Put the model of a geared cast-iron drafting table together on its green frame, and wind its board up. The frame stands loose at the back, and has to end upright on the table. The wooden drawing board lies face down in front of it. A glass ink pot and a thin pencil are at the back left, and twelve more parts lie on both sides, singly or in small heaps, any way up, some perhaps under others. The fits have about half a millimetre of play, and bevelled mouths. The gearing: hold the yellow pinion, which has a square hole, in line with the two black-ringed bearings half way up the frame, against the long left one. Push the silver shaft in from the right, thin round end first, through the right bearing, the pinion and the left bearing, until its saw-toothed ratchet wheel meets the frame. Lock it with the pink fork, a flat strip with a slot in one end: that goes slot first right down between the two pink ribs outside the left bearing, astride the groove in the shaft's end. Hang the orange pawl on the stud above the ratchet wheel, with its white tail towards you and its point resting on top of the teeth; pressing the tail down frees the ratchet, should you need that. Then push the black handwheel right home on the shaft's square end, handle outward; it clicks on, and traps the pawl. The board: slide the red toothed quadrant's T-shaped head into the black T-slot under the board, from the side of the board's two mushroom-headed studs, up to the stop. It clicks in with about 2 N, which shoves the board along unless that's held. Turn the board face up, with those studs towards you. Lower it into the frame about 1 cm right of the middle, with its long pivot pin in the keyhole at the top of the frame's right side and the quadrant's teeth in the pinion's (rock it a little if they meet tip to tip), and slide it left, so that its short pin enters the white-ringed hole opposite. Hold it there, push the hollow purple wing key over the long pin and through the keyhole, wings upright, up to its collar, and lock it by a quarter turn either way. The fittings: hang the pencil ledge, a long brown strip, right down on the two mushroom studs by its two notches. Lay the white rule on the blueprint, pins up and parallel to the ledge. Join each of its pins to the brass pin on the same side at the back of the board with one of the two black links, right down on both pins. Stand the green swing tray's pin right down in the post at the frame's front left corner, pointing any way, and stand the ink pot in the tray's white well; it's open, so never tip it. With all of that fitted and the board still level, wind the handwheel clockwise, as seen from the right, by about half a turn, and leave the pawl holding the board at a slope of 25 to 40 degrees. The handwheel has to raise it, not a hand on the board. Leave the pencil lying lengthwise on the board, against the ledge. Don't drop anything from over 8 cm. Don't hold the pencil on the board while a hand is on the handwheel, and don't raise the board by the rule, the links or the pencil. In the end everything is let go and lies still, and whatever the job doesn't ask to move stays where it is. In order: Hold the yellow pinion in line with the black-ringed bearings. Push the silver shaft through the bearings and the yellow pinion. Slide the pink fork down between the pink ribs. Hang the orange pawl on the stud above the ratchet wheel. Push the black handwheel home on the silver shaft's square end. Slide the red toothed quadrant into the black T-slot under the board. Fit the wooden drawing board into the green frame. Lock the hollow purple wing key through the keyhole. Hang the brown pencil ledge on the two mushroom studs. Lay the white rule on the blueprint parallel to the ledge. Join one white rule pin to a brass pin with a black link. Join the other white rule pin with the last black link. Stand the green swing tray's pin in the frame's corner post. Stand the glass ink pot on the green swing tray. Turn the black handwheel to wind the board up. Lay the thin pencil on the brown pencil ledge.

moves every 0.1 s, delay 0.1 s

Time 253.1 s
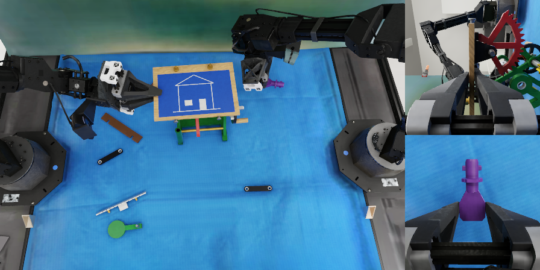C569 R546679363542590488473500404031 L478634326598500482500600501006

R495493503
R497495502
R498497501
hold
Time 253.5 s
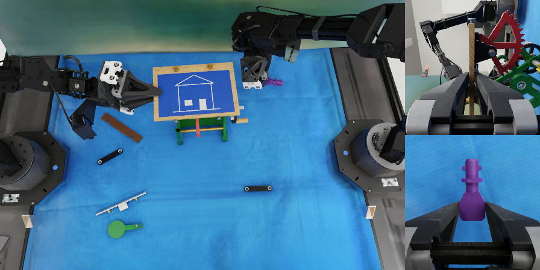C569 R545678363541591489473500404031 L478634326598500482500600501006

hold
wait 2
R509492499499497502490
R519484498497495503490
R529481495496489503490
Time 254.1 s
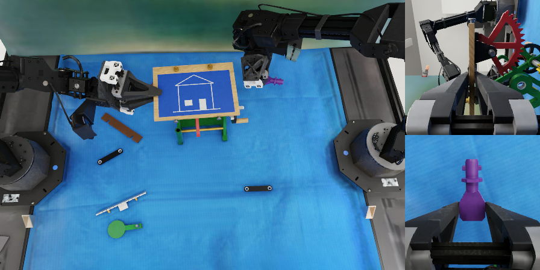C569 R546674363538592490477498403031 L478634326598500482500600501006

R534484492496484501490
R531489492498481499490
R528493493499480497490
R524497494499479494490
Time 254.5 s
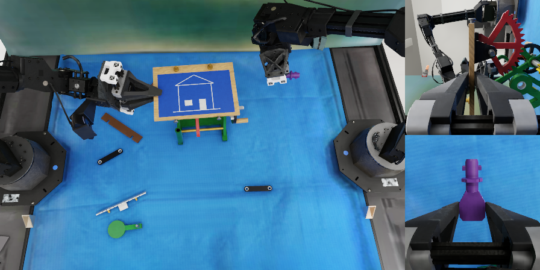C569 R556668362539592495499495400031 L478634326598500482500600501006

R520499495499478493490
R517501495499478492490
R515501496499478492490
R514501498499478491490
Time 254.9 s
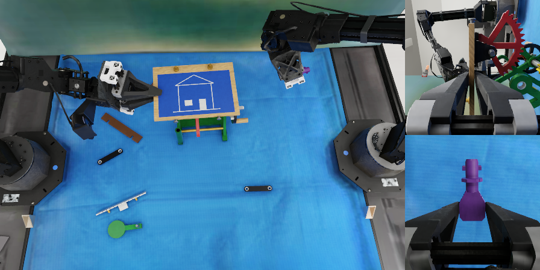C569 R561666361544589506525494403031 L478634326598500482500600501006

R513501498500478491490
R512501499500478491490
R511501499499478490490
R511500500499479490490
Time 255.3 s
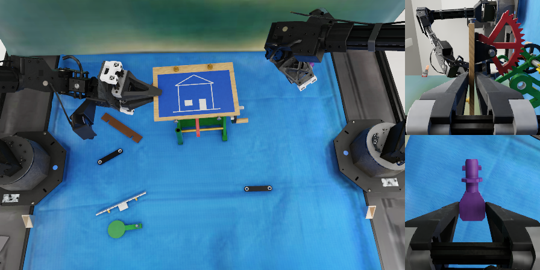C569 R564665361548585519549492413031 L478634326598500482500600501006

R511500500500479489490
R510500501500479489490
R509500502499479489490
R508499502499479489490
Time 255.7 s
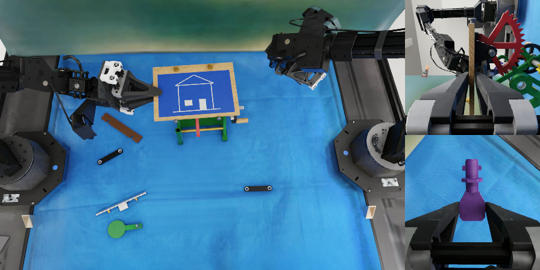C569 R567663361551580532568485428031 L478634326598500482500600501006

R508499502500479488490
R507498502500479488490
R506498502500479487490
R506498503500479487490
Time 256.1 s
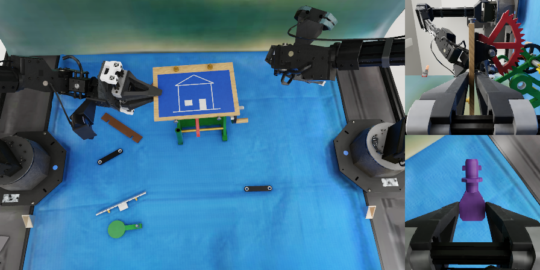C569 R568661362550574544582477447031 L478634326598500482500600501006

R505498502500479487490
R504498503500480487490 L504500509
R503498502500480486490 L509501518
R503498503500480486490 L513501528
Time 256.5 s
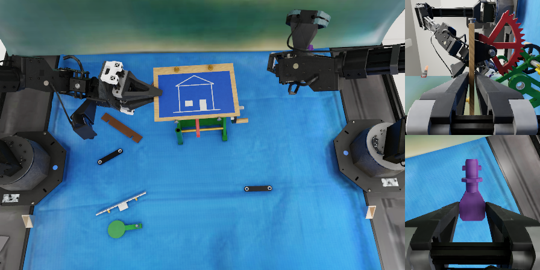C569 R569659363547568557588466467031 L479635327598501481500600501006

R502497502500480486490 L515500534
R501497502500480486490 L512503530
R500497502501480485490 L509505525
R499498502501480485490 L505508515
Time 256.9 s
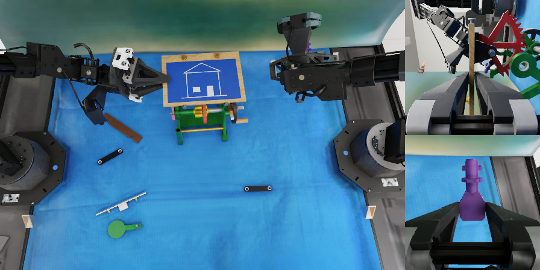C569 R569656363542561568587453488031 L483637337598501482499600500006

R499497502501480485490 L503510508
R498497501502480485490 L502506504
R498497501502481484490 L501502504
R496497500502481484490 L501498503
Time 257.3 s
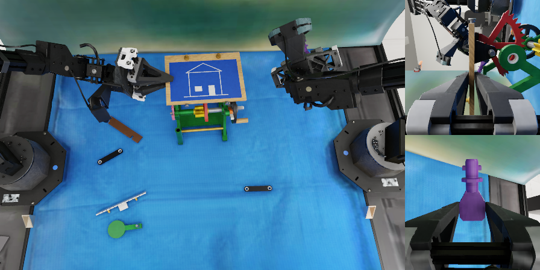C569 R568653364534553578579439507031 L483640338598501481499600500006

R496497500502481484490 L501497503
R495498500502481484490 L501497503
R495498499503482484490 L501497503
R494498499503482484490 L500497503
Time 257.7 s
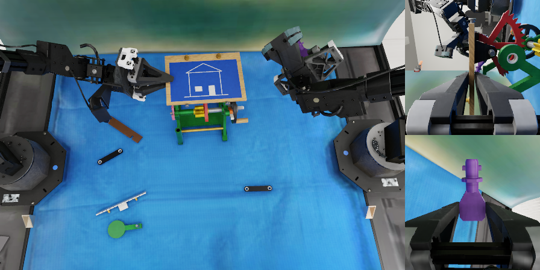C569 R566650364524546586565427520031 L484640338598501481499600501006

R494497498504482483490 L500498502
R493497498504482483490 L500499502
R493498497504482483490
R492499496504482483490
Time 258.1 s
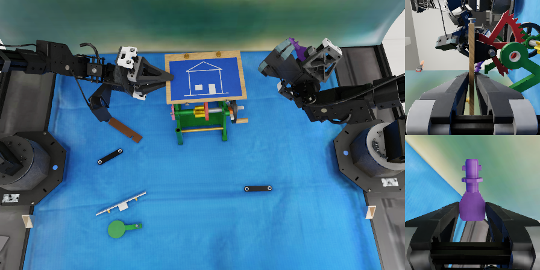C569 R564647363513538592546416528031 L484639339598500482500600501006

R492499495505482483490
R491499495506482483490
R491499494506483483490
R491500494506483483490
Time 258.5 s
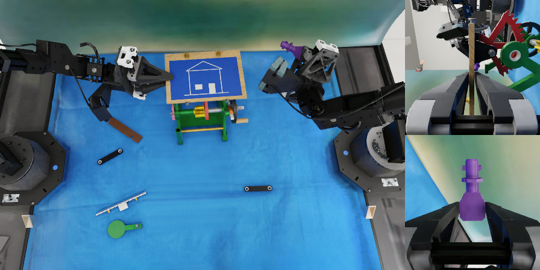C569 R561645361500530595524408529031 L483639339598500482500600501006

R491500493506483482490
R490501491507483482490
R488501490508483483490
R486503487509483484490
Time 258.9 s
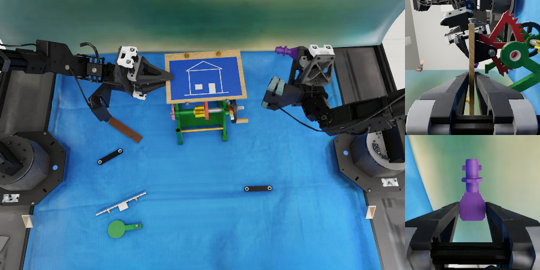C569 R557642358486523596502403523031 L484639339598500482500600501006

R483504485509484484490
R478508479510485487490
R472513475511487490490
R476513478509490493490
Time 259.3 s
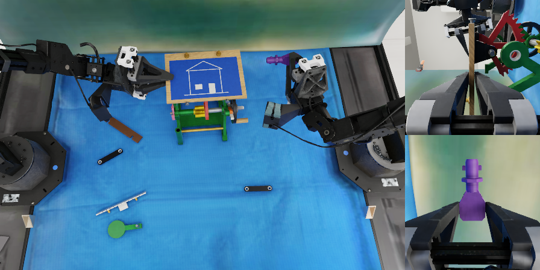C569 R551642352472514595487401511031 L484639339598500482500600501006

R479516479507494499490
R480518481505497504490
R481518481504499506490
R484515484503499505490
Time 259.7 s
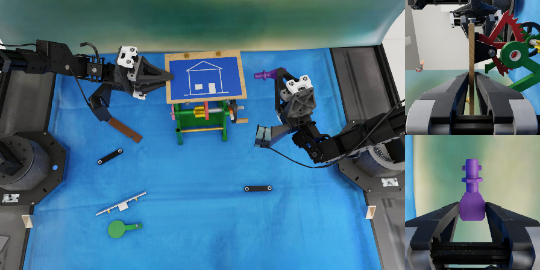C569 R544647345467507594491401504031 L484639339598500482500600501006

R488514487503500504490
R493511492
R495510493502499501490
R496510494502499501490
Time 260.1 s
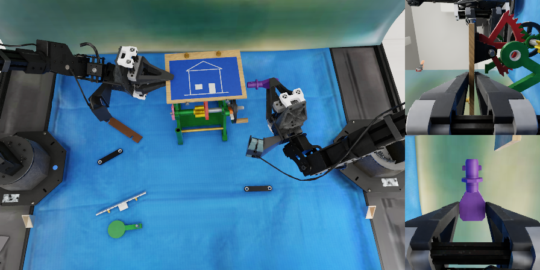C569 R541649341467504594496400502031 L484639339598500482500600501006

R496511493502499501490
R495510493502499502490
R495510493
R496510493501499501490
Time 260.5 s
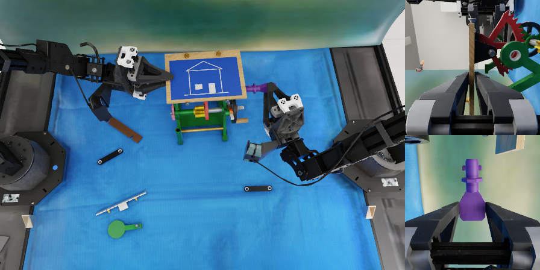C569 R539651339467501594499400501031 L484639339598500482500600501006

R497509494
R499507496
R500506498
R501505499
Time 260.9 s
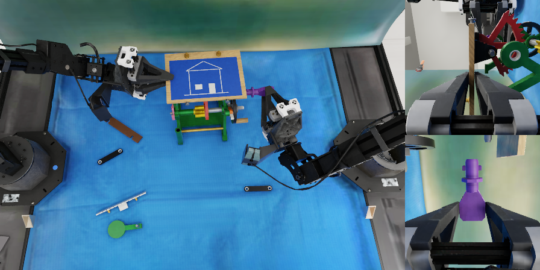C569 R539652338466501594500400501031 L484639339598500482500600501006

R500506500
R500506500
R500504500
hold
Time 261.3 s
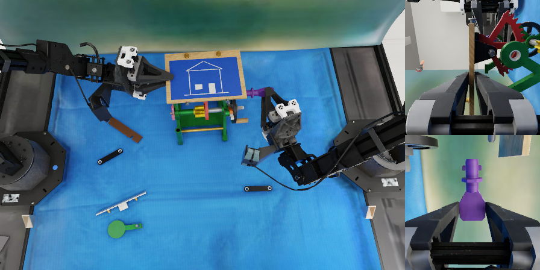C569 R539653338466501594499400501031 L484639339598500482500600501006

hold
hold
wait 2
L500501501500500499496
L499504501
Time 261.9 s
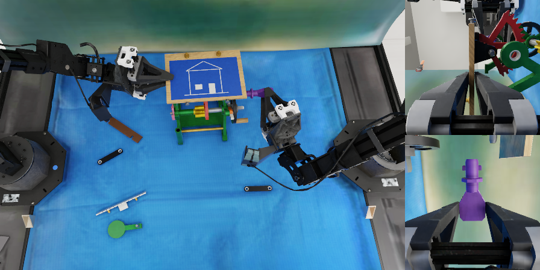C569 R539653338466501594499400501031 L484639339598500482500600501006

L500503500500500499496
L500500501
hold
hold
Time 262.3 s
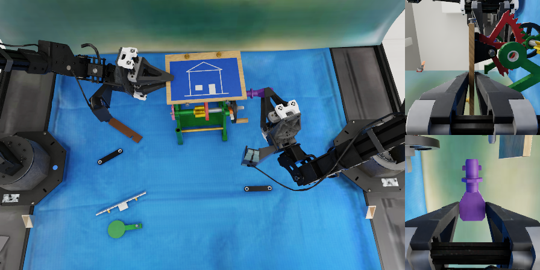C569 R539653338466501594499400501031 L484640339598499481501600501006

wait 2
L500501501
L499503501
L499504501
L499505500
L500505500
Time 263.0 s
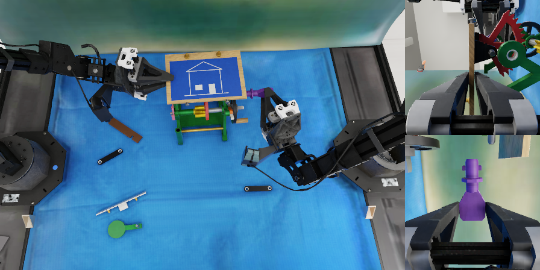C569 R539653338466501594499400501031 L484640339598499482502600502006

L499505500
L499505499
L499505499
L499504499
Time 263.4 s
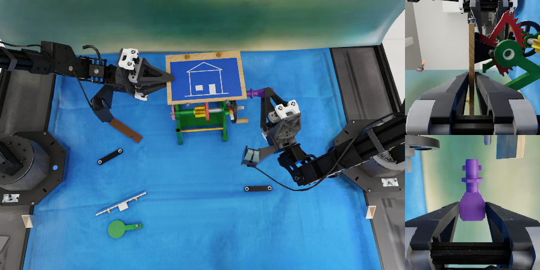C569 R539653338466501594499400501031 L484641339598499482502600502006

L499503499
L499503499
L499503499
L499503499
L499502499
L499502499
L499502499
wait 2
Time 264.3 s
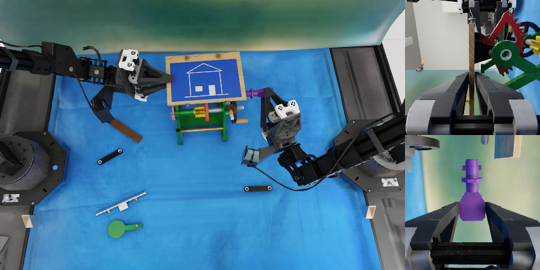C569 R539653338466501594499400501031 L484642339598499482502600501006

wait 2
L500502500
L500503499499500500496
L500505499
L500504499498500500496
L500503499
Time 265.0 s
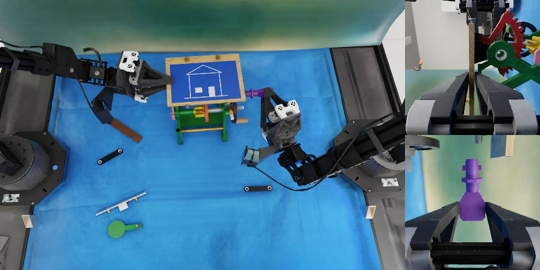C569 R539653338466501594499400501031 L483644339598499482501600500006

L500503499498500499496
L500502499
L501502499
L500502499501500498496
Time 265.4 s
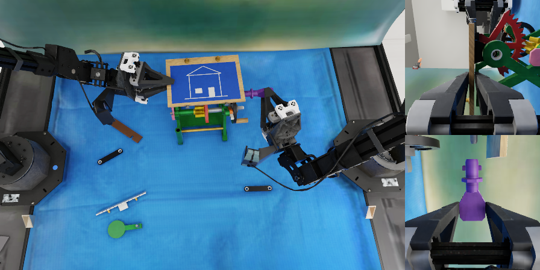C569 R539653338466501594499400501031 L483645339598498482501600499006

L500502498503500499496
L500500498
L501500498
L501499498
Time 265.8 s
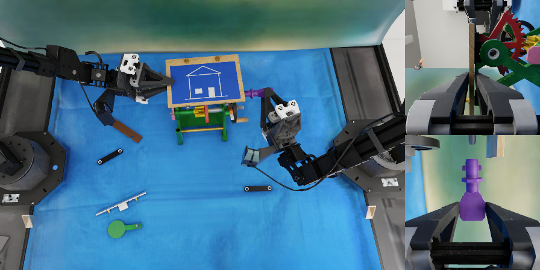C569 R539653338466501594499400501031 L483646340598498483502600501006

L501499498
L500499498
L500499498
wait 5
L500500499
hold
hold
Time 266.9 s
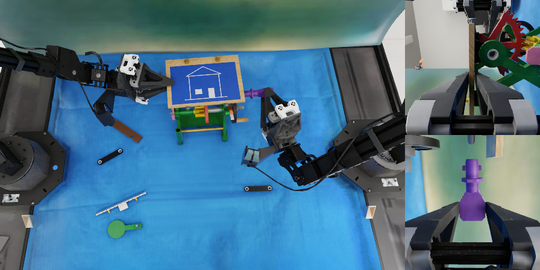C569 R539653338466501594499400501031 L483646339598498483502600502006

L499500499
L498501498
L497500499499501499496
L497500499
L496500500
L496501501
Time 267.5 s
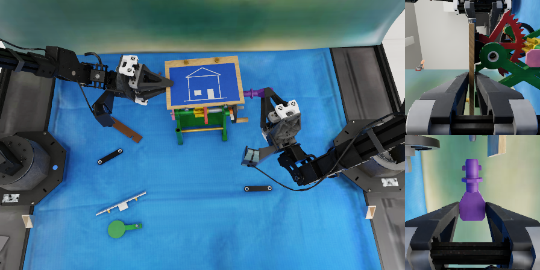C569 R539653338466501594499400501031 L483645339598498482503600502006

L496501501
L497500500
hold
hold
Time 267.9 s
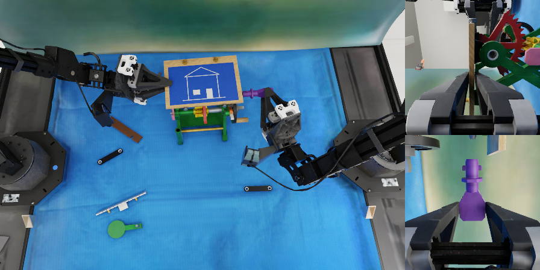C569 R539653338466501594499400501031 L482646339598497482503600501006

hold
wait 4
L499500499
L498499499
L497500500
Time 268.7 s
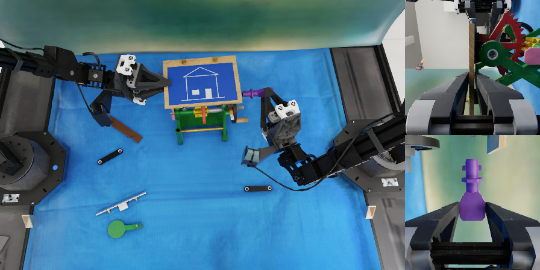C569 R539653338466501594499400501031 L481646339598497482503600501006

L497500501
hold
hold
hold
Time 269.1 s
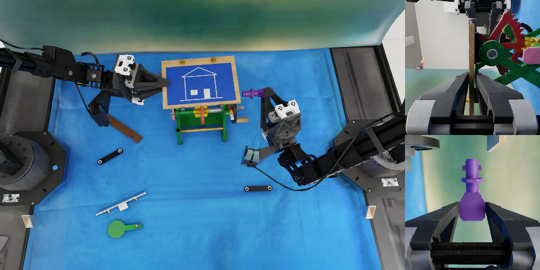C569 R539653338466501594499400501031 L481646339598497482503600501006

hold
R496500499501500501490
R493499499
R490499499
R490499499
R490499500
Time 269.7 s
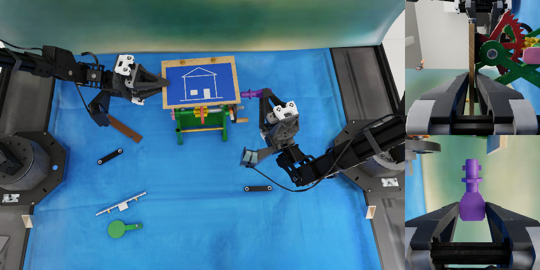C569 R537653337465500594499400500031 L481646339598497482503600501006

R490498500
R489498500500500500490
R490498501
R493499501
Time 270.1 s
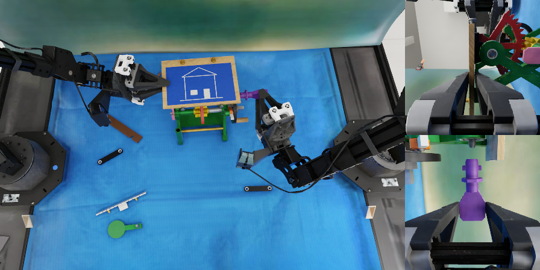C569 R534653337465500593499400499031 L481646339598497482503600501006

R495499502
R496500502
R497499502
R497500501
R497499501
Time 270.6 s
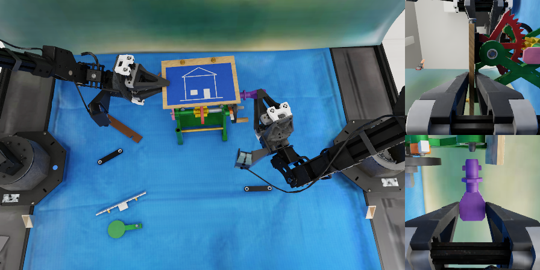C569 R534653337465500594499400499031 L481646339598497482503600501006

R498499501
hold
hold
hold
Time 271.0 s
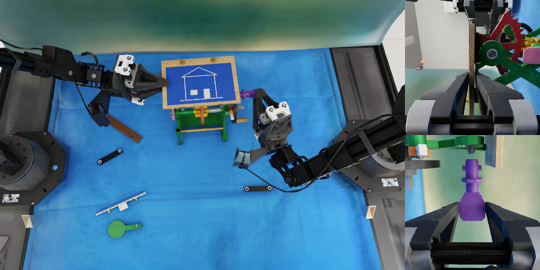C569 R533652337465500594499400499031 L481646339598497482503600501006

hold
R499500500
R498500501
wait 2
R498500500
R497499500500499500490
